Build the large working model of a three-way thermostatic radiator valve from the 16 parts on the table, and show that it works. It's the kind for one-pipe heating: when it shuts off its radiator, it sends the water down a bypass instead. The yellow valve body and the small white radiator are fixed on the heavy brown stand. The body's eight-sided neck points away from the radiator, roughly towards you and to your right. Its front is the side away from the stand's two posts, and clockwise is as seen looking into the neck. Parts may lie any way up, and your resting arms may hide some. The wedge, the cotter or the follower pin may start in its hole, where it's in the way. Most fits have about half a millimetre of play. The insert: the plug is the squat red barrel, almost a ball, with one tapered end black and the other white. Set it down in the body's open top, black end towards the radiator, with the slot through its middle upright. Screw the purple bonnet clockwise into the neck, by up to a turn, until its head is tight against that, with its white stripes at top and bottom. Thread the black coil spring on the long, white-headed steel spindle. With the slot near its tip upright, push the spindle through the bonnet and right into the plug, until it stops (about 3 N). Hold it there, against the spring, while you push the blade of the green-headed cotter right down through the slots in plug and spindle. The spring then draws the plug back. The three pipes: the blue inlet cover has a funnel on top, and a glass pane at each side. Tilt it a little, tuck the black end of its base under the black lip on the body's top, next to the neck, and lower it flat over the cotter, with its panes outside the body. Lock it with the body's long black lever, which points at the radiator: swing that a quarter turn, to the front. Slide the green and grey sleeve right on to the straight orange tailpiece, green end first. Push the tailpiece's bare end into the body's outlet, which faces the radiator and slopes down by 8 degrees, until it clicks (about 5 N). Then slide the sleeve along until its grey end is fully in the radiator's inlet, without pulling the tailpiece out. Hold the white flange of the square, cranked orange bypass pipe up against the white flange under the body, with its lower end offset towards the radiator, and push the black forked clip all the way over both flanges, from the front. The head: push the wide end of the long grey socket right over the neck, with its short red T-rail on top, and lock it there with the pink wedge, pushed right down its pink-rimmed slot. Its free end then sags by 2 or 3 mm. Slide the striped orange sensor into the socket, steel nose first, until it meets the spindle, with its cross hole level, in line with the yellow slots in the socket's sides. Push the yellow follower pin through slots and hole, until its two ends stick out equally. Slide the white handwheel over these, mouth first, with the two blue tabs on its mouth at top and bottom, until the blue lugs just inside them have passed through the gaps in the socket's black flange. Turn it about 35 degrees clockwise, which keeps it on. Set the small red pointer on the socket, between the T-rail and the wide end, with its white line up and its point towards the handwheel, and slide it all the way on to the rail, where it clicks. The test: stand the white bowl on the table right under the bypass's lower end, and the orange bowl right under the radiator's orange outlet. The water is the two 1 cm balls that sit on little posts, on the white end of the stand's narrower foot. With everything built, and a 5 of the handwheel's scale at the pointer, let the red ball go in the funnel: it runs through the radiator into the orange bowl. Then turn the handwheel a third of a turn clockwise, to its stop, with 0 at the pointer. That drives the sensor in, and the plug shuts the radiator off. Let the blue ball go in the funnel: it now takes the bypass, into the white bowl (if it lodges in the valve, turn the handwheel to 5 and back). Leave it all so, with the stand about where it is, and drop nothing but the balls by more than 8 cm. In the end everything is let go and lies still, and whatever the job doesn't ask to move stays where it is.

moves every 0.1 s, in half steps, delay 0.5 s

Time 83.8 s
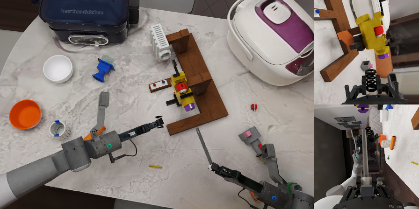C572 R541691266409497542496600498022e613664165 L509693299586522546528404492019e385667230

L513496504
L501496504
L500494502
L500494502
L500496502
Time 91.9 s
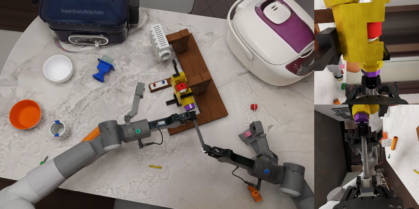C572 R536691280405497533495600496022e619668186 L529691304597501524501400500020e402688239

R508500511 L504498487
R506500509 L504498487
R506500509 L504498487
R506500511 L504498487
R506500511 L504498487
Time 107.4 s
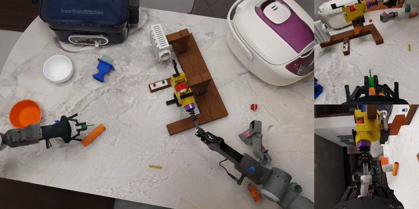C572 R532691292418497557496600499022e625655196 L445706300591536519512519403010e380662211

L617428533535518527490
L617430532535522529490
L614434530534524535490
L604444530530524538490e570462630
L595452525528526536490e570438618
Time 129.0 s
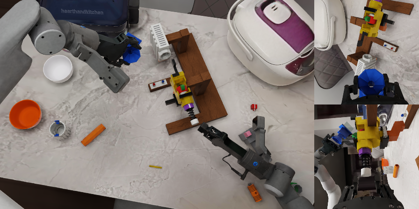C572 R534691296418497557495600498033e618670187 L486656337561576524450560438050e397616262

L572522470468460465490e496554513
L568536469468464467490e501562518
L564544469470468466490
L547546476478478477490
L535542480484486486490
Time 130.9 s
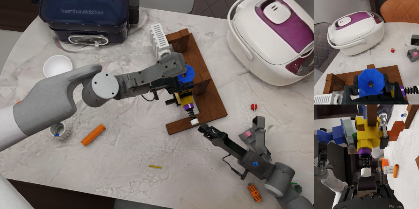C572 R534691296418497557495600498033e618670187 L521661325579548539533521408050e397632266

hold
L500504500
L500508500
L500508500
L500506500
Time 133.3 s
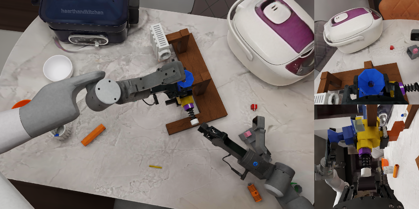C572 R534691296418497557495600498033e618670187 L521669325579548539532522408050e397635266

L497506505485500494490
L497506507485500496490
L499506506487500496490
L499506506487500496490
L497508507487500496490
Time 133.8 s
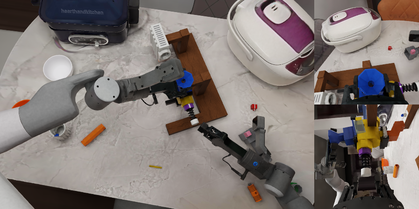C572 R534691296418497557495600498033e618670187 L521669325580548536533515407050e397635266

L498506502494500499490
hold
hold
hold
hold
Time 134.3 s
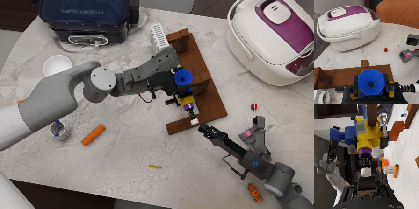C572 R534691296418497557495600498033e618670187 L520670327582549531533503406050e397636267

hold
R520502497 L500502500498500500514
R539504494 L500502500498500500511
R575510490 L500502500500500500510
R599512486
R611516486e512460484
R611516486e506474485
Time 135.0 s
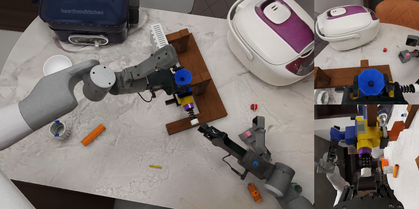C572 R535691295418497557495600498033e619668186 L520670327582549530533502406051e398636267

R613514485
R611514486
R587512490
R564508496
R532502499
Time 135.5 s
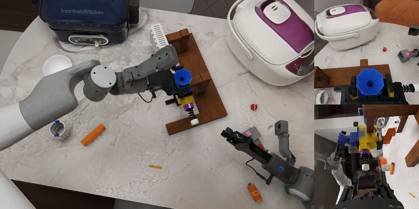C572 R555692292418497557495600498033e622660184 L520671327582549530533502406060e398636267

R512500502
hold
hold
hold
L506478501496504501460
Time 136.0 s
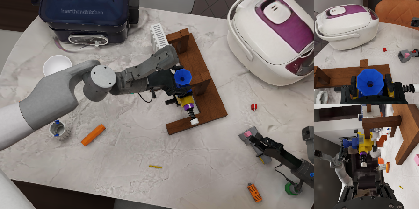C572 R577695289418498558495600497033e623656183 L520671327582549530533502406060e398636267

L510458500492508503460
L522424509487516508460
L534388511483526509460
L529386526487524508460
L508426535490520514460e573448535
L488470540491518520476e572458529
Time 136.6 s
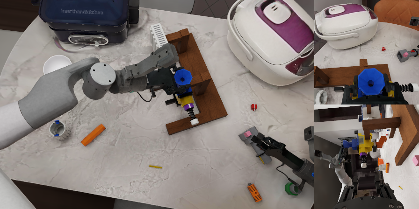C572 R577695289418497557495600498033e623656183 L520670327581552527532500405050e399634268

L500500500500500500491
L500500500500500500500
L491502495495508505500
L502492510
hold
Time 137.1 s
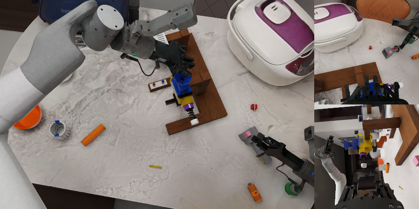C572 R577695289418497557495600498033e623656184 L523653330577563503512489401005e413623276

hold
hold
hold
hold
hold
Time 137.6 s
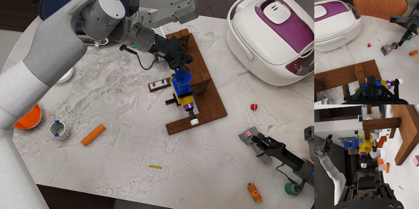C572 R577695289418497557495600498033e623656184 L522652331576565500511488401000e417621278

hold
L495508507501504504500
L490518516502506510500
L491538530505512515500
L492550538505518519500
L483552543499514520500
L475546545493508519500
L471540543495504517500
L474540537499502516500
L483550531507504517500
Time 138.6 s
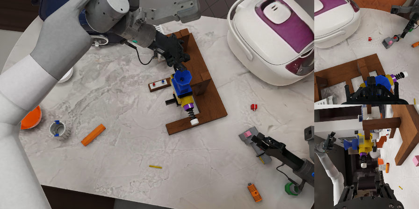C572 R577695289418497557495600498033e623656184 L521658335571571496504491400000e422620279

L494560527515506518500
L508552513516504514500
L515540504514502510500
L510522498507502505500
L500508498
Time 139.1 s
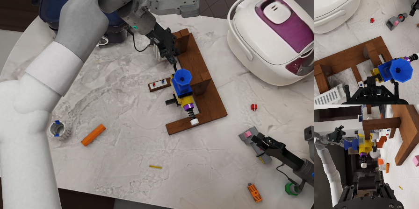C572 R577695289418497557495600498033e623656184 L515668345558581490498490401000e437619283

L498504498
L498504500
hold
L498504500
hold
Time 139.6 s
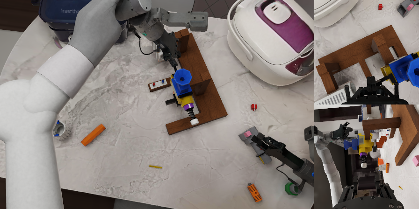C572 R577695289418497557495600498033e623656184 L516677348550587498495501400000e440620284

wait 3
L506514499
L514528500
L518536497
L519536495
L505522493
L492506489
L477500496500486498500
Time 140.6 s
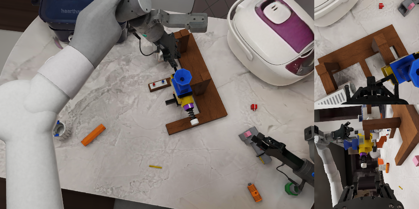C572 R577695289418497557495600498033e623656184 L517681348550587499496501400000e440622284

L471500499500470498500
L467498495500466500500
L468498491500466500500
L471498486500466500500
L474498480498466500500
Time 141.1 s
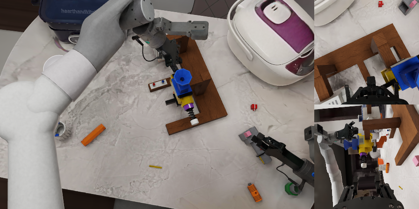C572 R577695289418497557495600498033e623656184 L518685347550587499498500400000e438624284

L481500473498468498500
L485500472500468498500
L489500469500466498500e465524485
L493500467498468498500e474514488
L496500476498482500500
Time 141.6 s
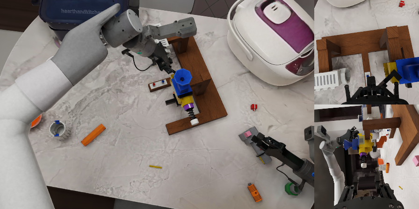C572 R577695289418497557495600498033e623656184 L510685346547587516530501404000e423625281

L501498482500488500500
L501498482500486500500
L503500479500486498500e493468493
L503500483500486498500e495458493
L495496493502490502500
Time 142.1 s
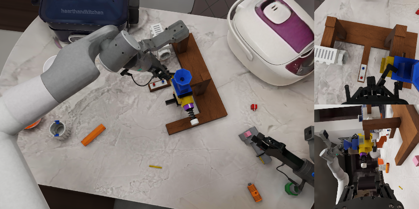C572 R577695289418497557495600498033e623656184 L506685341541586529557500418000e413630278

L499496496
L501498496
L500498502
L499498508
L498496511e508474499
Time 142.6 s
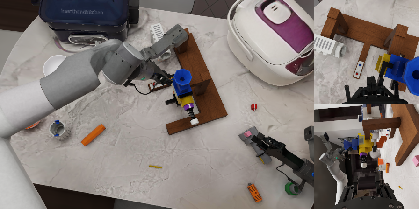C572 R577695289418497557495600498033e623656184 L505686337538586534567500426000e412627276

L499498506e506474499
L501494504
L502496502
L502496502
hold
